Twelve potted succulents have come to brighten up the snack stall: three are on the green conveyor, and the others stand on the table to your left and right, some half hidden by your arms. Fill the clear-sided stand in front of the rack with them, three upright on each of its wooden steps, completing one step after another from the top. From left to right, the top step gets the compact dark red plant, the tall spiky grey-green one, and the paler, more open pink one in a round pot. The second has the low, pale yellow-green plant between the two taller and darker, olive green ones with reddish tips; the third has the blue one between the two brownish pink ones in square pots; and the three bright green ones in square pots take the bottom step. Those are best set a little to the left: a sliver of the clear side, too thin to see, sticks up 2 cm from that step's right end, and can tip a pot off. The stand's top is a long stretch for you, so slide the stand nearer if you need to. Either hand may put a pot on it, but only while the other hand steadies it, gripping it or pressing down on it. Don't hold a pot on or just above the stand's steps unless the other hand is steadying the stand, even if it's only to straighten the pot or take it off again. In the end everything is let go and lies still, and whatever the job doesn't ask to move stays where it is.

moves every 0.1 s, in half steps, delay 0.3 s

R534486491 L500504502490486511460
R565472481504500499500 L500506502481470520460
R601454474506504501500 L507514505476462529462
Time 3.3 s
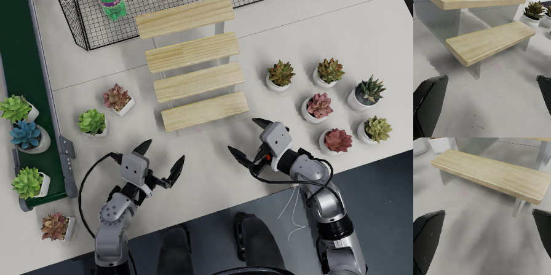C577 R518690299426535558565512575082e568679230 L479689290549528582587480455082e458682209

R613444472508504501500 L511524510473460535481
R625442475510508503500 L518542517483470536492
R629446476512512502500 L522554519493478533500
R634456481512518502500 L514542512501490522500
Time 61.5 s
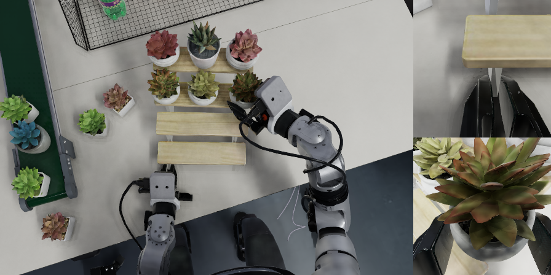C577 R515667314433537564570504571058e559671253 L479703284502542591600502497008e469684199

R498498502502500498518
hold
hold
hold
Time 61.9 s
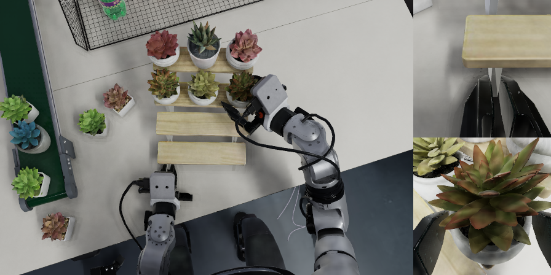C577 R514669316433536565570503571077e558671253 L479703284502542591600502497008e469684199

hold
hold
hold
hold
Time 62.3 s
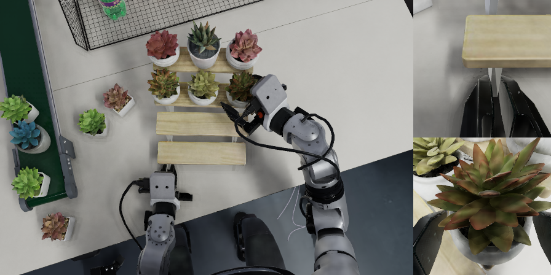C577 R514669316433536565570502571077e559672252 L479703284502542591600502497008e469684199

hold
R521498479
R542500458
R559504442497484495494 L500500500500498500528
R557506437493466493495 L500500500500500500528
R543514450488444484500 L500500500500500500520
R526520459486428484500
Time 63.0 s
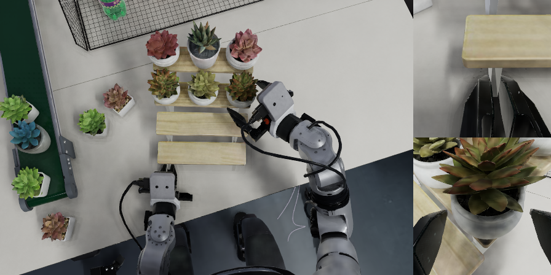C577 R518670312434538564570501571077e562672250 L479703284502542591600502497011e469684199

R520544456488422486500 L500496474
R518564446491420495500 L499492447
R515576434501438520500 L493482432500502500540
R517580426508458544500 L491472436504504501540
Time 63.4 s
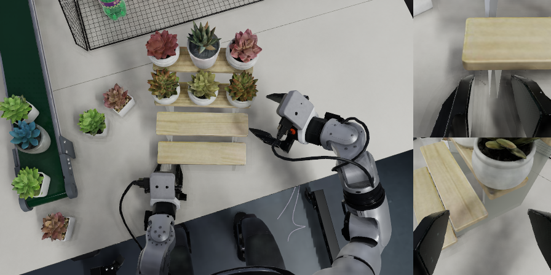C577 R526674302419549531537501593073e575666247 L479702284502542591600502497033e469683196

R511562433508476556500 L464454442510516499535
R511534453513488554500 L437438445514526498516
R511514479509496534500e498510488 L410424449517530496506
R511504491504500515500e511494495 L400418452517526496500
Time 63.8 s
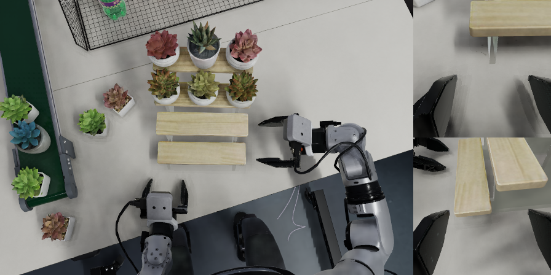C577 R527687290407536505507506600073e575668243 L478700273504542591600503495071e467678187

R510498497 L388418450514516498500
R502496500 L381426445510506499500
R506496503 L377430440506496501500
R506496503 L376434436502490502500
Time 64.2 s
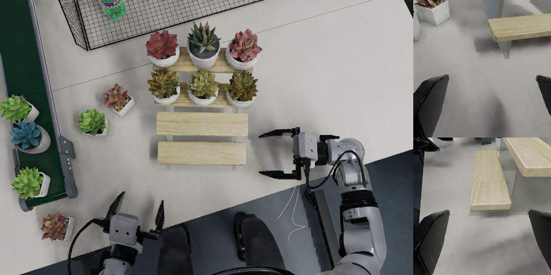C577 R528690286402520501502502600073e574672240 L465689263521536591597501477081e458666176

R506498503e514488500 L372446431499488504500
R504500501e514486502 L369458429499486504500
L367484429499484504500
L369506429497484504500
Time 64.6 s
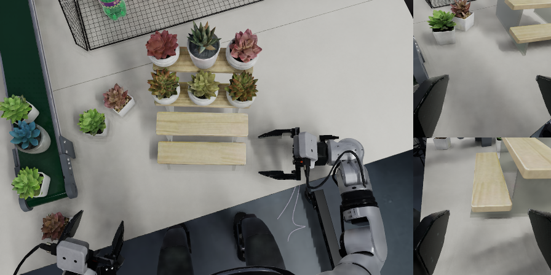C577 R528690286402519502503502600073e574671240 L444678251522534591597500477081e456656171

L389524442497486504500
L408534451497488506500
L442522466497492506500
Re508490503 L465510475497494504500
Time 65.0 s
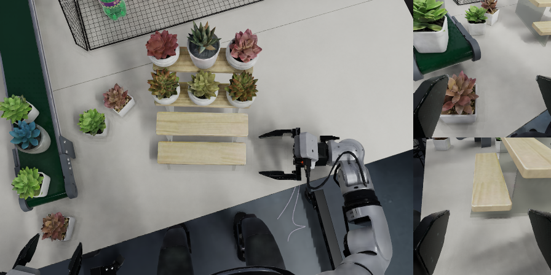C577 R528690286402518502503503600073e576670240 L425679241517534593598499482081e454655172

Re508492503 L482498485497496504500
L483494492499496504500
L485492492497496504500
L485492492499494504500
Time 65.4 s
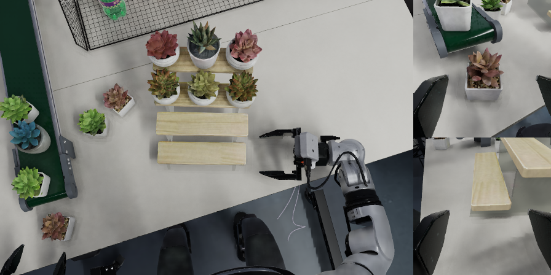C577 R528690286402519502503503600073e576669241 L420683238516534593599500484081e452657174

L487492492
L492494497
L494496497
L496498497
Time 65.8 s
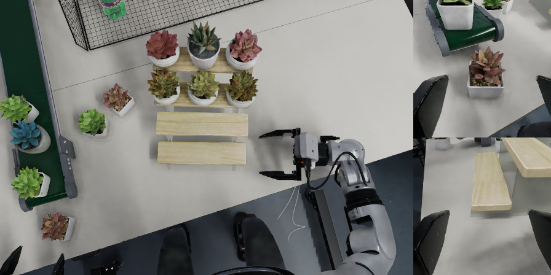C577 R528690286402518502503503600073e577669241 L419682237515535593599501484081e451657174

hold
hold
hold
R486510502
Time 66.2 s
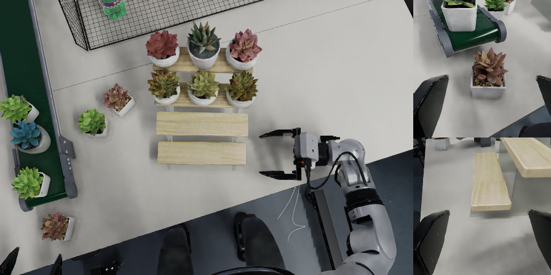C577 R528690286402518502503503600073e576669241 L418682237513535593599501485081e451657174

R471522504502502500500
R457530504
R453532501
R458526500
R460522498
R474516498498498498460
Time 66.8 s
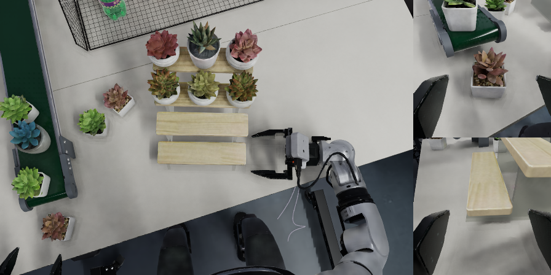C577 R523693287402517504504502600073e574671242 L418682237513535593599501485081e451657174

R486510498498498500460
R496506497500500500460
R497504495500500500460
R497504495500500498460
